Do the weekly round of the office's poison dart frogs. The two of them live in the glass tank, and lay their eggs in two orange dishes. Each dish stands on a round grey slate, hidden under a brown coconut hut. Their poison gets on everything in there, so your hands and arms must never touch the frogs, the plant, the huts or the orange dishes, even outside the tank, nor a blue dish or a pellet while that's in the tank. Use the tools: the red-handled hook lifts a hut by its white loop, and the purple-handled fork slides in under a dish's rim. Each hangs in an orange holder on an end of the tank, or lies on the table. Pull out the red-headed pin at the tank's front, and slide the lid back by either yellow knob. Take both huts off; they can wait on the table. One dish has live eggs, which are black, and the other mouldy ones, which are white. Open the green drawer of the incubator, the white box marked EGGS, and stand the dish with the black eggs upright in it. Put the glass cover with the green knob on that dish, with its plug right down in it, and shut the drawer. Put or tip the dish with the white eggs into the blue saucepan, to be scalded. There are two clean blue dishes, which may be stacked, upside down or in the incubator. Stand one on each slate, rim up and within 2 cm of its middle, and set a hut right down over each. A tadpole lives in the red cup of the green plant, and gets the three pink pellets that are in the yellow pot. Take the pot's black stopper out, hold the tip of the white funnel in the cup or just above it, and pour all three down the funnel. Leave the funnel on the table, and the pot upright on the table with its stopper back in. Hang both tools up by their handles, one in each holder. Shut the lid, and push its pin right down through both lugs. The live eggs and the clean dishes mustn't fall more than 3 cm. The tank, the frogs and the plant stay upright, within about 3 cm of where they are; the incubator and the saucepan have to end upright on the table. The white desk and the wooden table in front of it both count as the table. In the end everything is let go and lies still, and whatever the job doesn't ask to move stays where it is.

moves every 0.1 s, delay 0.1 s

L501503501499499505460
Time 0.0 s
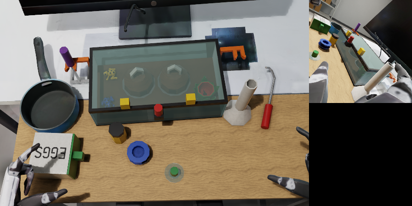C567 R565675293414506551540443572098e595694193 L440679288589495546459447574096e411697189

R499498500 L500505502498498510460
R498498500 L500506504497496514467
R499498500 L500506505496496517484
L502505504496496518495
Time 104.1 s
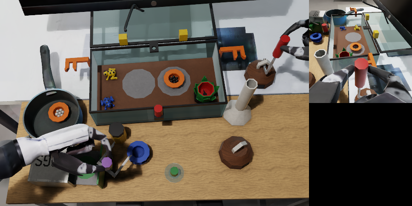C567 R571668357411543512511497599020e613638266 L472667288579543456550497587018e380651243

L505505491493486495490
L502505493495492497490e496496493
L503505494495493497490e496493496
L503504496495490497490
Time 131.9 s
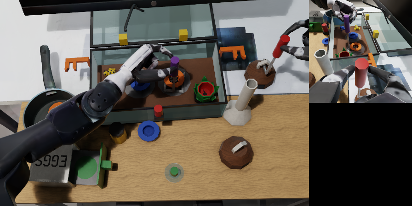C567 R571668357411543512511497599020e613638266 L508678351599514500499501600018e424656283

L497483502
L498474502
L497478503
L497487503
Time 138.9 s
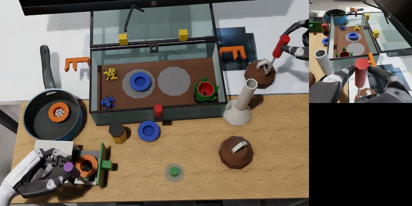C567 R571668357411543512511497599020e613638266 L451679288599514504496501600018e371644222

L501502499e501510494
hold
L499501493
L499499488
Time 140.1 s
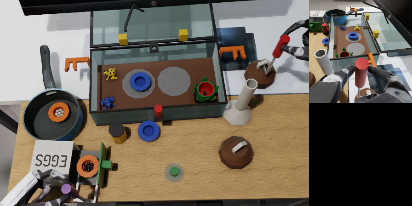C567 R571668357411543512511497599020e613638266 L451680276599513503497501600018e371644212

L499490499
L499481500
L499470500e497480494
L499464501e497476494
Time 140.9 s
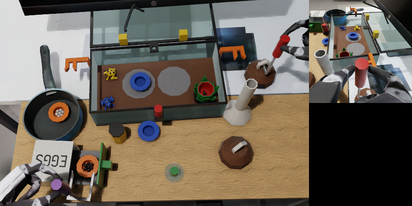C567 R571668357411543512511497599020e613638266 L450663275599513503497502600018e369632210

L500498501
L500498500
L500498500
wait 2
L512493507
L524487514501499499490
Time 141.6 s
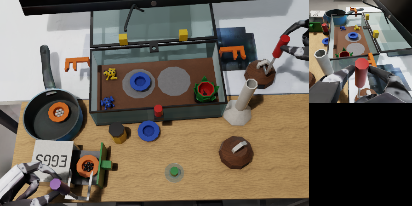C567 R571668357411543512511497599020e613638266 L451662276599515503496502600018e369631211

L522485511503500498490
L526486511503501498490
L530491516501499499490
L537488517502500498490
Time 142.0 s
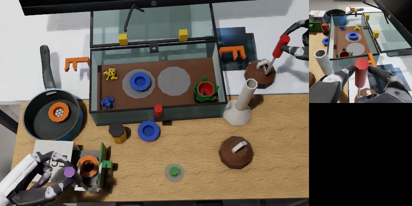C567 R571668357411543512511497599020e613638266 L458659281598516507493502600018e370639218

L527488510502502497490
L527492511503502497490
L530499515e517517544
L538500517e523518553
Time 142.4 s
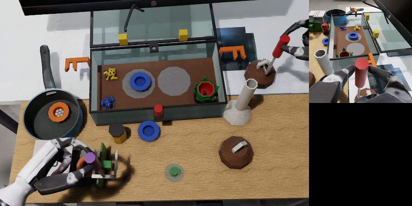C567 R571668357411543512511497599020e613638266 L468657287599515509491501600018e375650230

L528496510
L525504511502501499490
L524516514
L530522515499500499490e526518532
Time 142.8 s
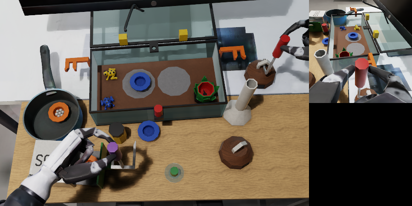C567 R571668357411543512511497599020e613638266 L478659292599514509491500600018e382656243

L521514510e516503526
L518516507
L515519507
L515524506
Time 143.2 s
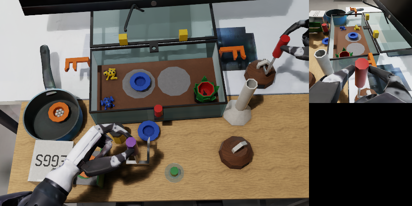C567 R571668357411543512511497599020e613638266 L486666297599513509491500600018e388660252

L514521504e512504514
L510514502499500499490e507494515
L505511501
L503509501
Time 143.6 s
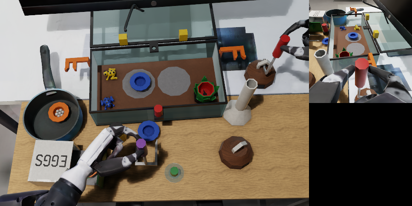C567 R571668357411543512511497599020e613638266 L489673298599513509490502600018e392663255

L502511501
L502510500e502497505
L502510499e502496506
L501509500
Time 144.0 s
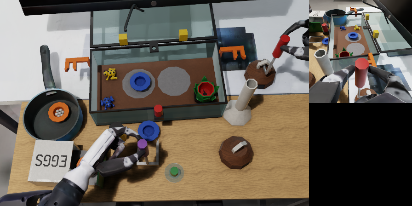C567 R571668357411543512511497599020e613638266 L490676298599512509490502600018e393663256

L501508502
L501507501
L502505499
L501503498
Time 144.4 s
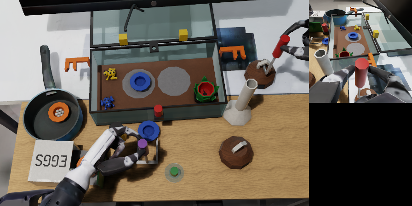C567 R571668357411543512511497599020e613638266 L490678299599513510490501599018e393662256

L501502499
L501501499
L501501499
L502501499
L502501499
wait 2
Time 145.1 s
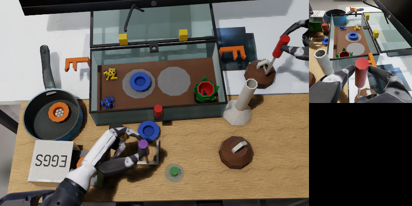C567 R571668357411543512511497599020e613638266 L490679299599513510490501600018e393663256

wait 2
L501506502
L502513505499500501490
L501511504
L501504501
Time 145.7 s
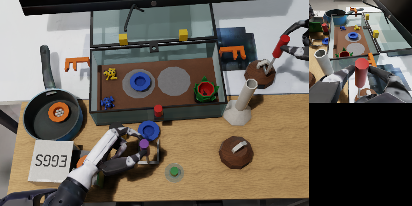C567 R571668357411543512511497599020e613638266 L490681300599513510490501600018e394664257

L500499508
L500498516
L500498521
L499499522
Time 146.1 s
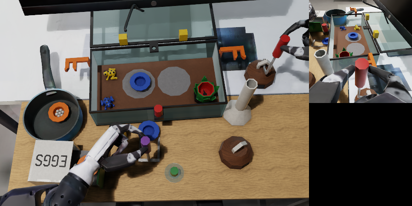C567 R571668357411543512511497599020e613638266 L491682303599513509491501600018e395663258

L499499521
L499499521e505491511
L499499516e504492510
L500498511
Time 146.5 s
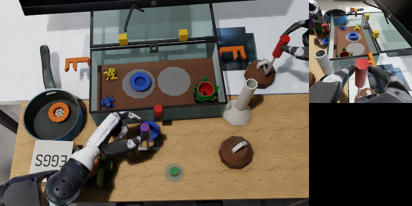C567 R571668357411543512511497599020e613638266 L490682311599513509490501600018e396662261

L501499505
L501499502
L499497501
L498495501500499500490
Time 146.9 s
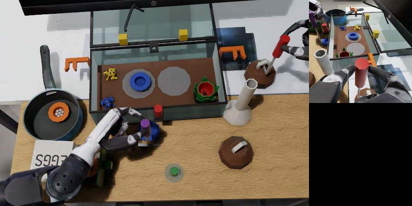C567 R571668357411543512511497599020e613638266 L491682312599514509491501600018e397660262

L498488498
L499483494
L498478490
L498476486
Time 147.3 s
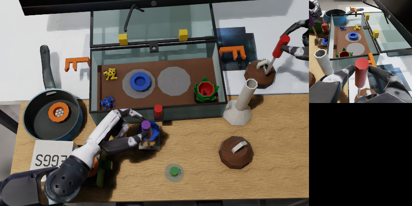C567 R571668357411543512511497599020e613638266 L491678310599514509491502600018e396659262

L498483491e496486503
L498492497e498490503
L498497501
L498498501
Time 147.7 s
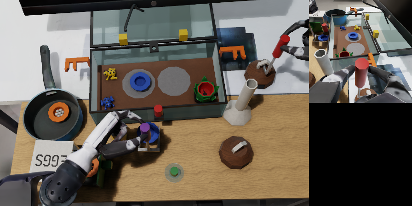C567 R571668357411543512511497599020e613638266 L491673307599513509491501600018e395655263

L498498502
L498498502
L499499501
hold
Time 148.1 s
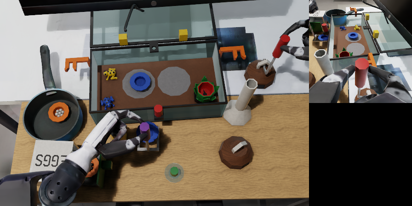C567 R571668357411543512511497599020e613638266 L491673307599514509491501600018e394655263

hold
hold
L496485496
L493471492
L489456490502499500490
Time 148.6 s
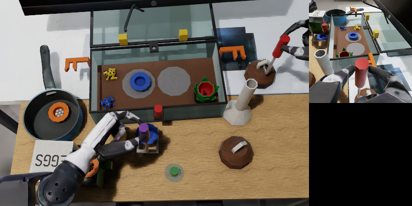C567 R571668357411543512511497599020e613638266 L490671306599514509490503599018e393652263

L487447489503499500490
L487444495
L487444502503502501490e486443495
L490459518504505501490e491452496
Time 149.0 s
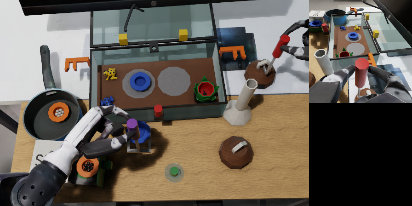C567 R571668357411543512511497599020e613638266 L485653302599513510490504599018e388640262

L492472532505506501490
L492485540502504501490
L496490540501505500490
L498491541502507500490
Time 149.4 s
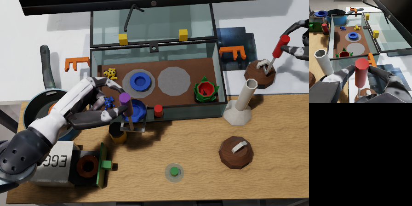C567 R571668357411543512511497599020e613638266 L483644313599514501499503600018e387628262

L500492539501507500490
L508490537501508500490
L516488535501511500490
L519487532502511499490
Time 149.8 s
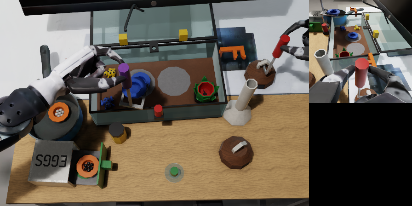C567 R571668357411543512511497599020e613638266 L484642328598514487513503599018e393627269

L524485528502512499490
L529485525501513500490
L531484523501513500490
L533495522501509500490
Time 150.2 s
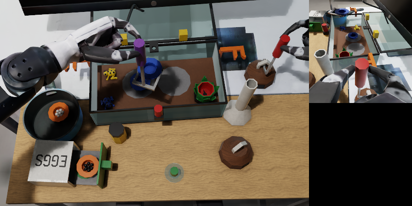C567 R571668357411543512511497599020e613638266 L491638337595514472528503596018e403627277

L533506522501505500490
L529511516500504500490
L521522509499499500490
L513533505499493500490
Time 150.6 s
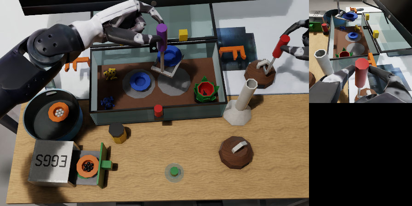C567 R571668357411543512511497599020e613638266 L502638345593513467533501594018e416629285

L509541502499491500490
L507545500498491501490
L508544500498491500490
L509542499498491500490e505533497
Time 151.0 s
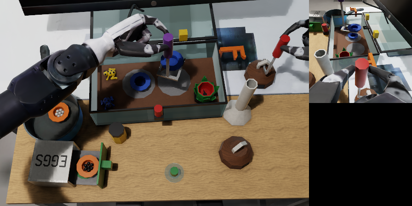C567 R571668357411543512511497599020e613638266 L504652347597514480520501598019e417637285

L509542499498492500490e506535496
L508542499498492499490
L507539499498493499490
L505536498499497500490
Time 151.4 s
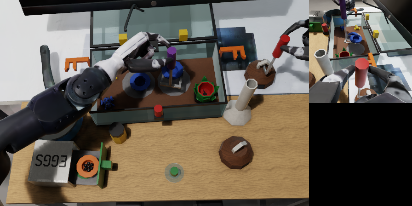C567 R571668357411543512511497599020e613638266 L506666348599514493507501600019e419647284

L504535498
L501530500
L501524499
L502514497
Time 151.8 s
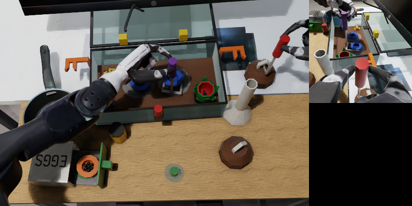C567 R571668357411543512511497599020e613638266 L507677349599513495504501600019e422654282

L502507498
L502505498
L502504498
L500504493
L498504487499500501490
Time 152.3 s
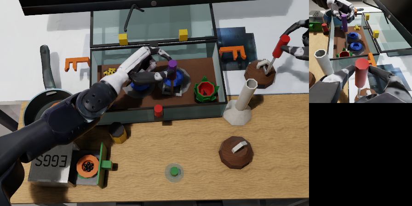C567 R571668357411543512511497599020e613638266 L507678348599513495505501600018e421656282

L496504481
L492504480e483507489
L492504481e484507489
L493505483
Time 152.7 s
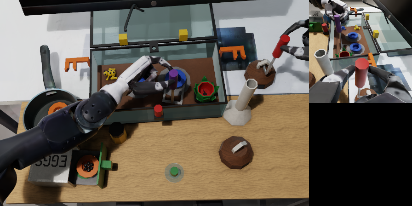C567 R571668357411543512511497599020e613638266 L507678341599513494506501600018e418657280

L495505490
L497504496
L498501500
L498498501
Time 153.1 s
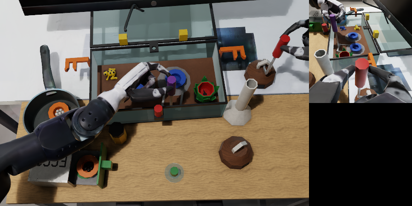C567 R571668357411543512511497599020e613638266 L506678338599513494506502600018e415657278

L498485501
L498474501
L498477502
L499487503
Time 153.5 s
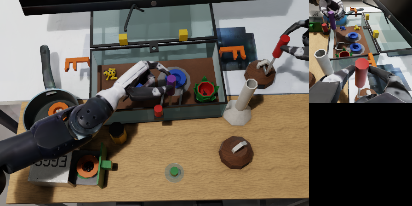C567 R571668357411543512511497599020e613638266 L506674337599514494506503600018e414655278

L499498502
hold
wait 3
L497485501500499499490
L494470501
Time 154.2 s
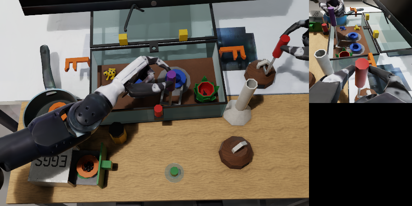C567 R571668357411543512511497599020e613638266 L506672337599514494505502600018e413652279

L495473501
L495469501
L495467500501499500490
Re500508498 L493459500
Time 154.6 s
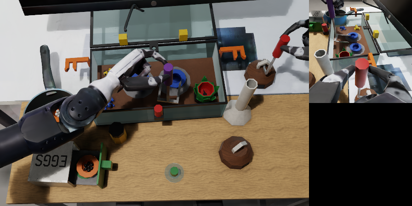C567 R571668357411543512511497599020e613638266 L504663337599514495504504600018e411647279

Re500509498 L495467501
L494468501502499500490
R500503499 L493466500e492467501
L491459500502498500490e491460500
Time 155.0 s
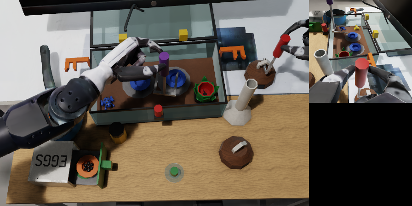C567 R571668357411543512512496599020e613640266 L501651337599513497503504600018e408640279

L494466500504499501490
L484475499503498501490
L474481499500496500490
L465481500500494500490
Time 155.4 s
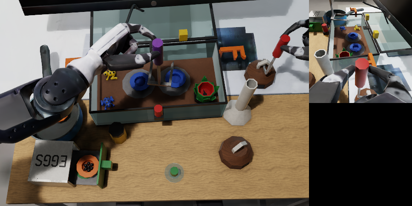C567 R571668357411543512511497599020e613640266 L497640337599513499500502600018e404629278

Re499508498 L462485500501493500490e476479480
Re499508498 L461491499502493500490e476481479
L459498499501493501490
L471499500500495500490
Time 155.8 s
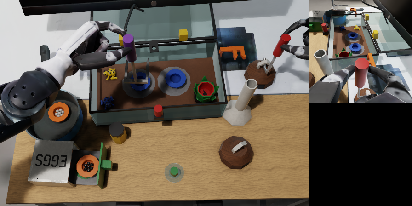C567 R571668357411543512511496599020e613642266 L483636337599513508492502600018e395624271

L472499499500495500490
L467500498500495500490
L461500498500494500490
L471501499500496500490
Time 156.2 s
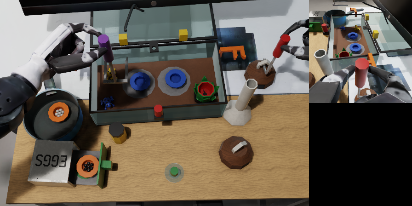C567 R571668357411543512512496599020e613642265 L469636337598514517483502599018e389622264

L473501498500496500490
L468501498500495500490
Re499507499 L461502498500493500490
Re499507499 L471501499500495500490
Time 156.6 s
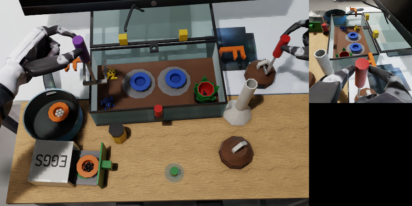C567 R571668357411544512511496599020e613643265 L460636337597514522477502597018e384621258

L476511499500496500490
L476521499501496500490
L472529499500496501490
L478523499498497501490
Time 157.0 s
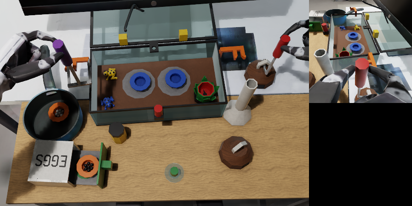C567 R571668357411543512512497599020e613644265 L450640336595512528472501596018e381622252

L486526499498498500490
L492532499500499500490
L492539500
L495532499498499500490
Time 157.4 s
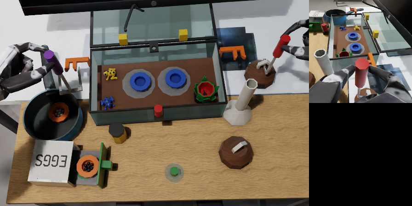C567 R571668357411543512512497599020e613644265 L444649336594513531469501595018e379626250

L495531499
L494533499500499500490
L496528499
R499495500e500503499 L499517500e501518498
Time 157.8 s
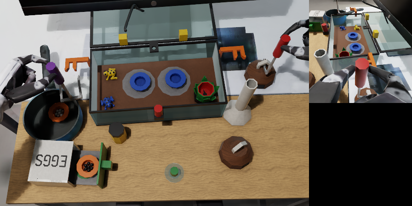C567 R571668357411543512512497599020e613644265 L441661336594513532467502595018e380632250

R499490500499500501490e500501499 L502504503e501514499
R498486500 L501500514
R499487500 L501503520
R500487500 L501503521
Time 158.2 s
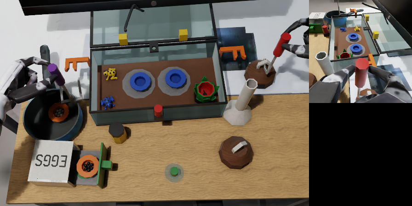C567 R571666357410543511512499599020e613644265 L440664339593514533467503594018e380637251

R501488500 L503500515
R501488500 L503499513
R501487500 L503499512e506510506
R501486501 L502498511e506511505
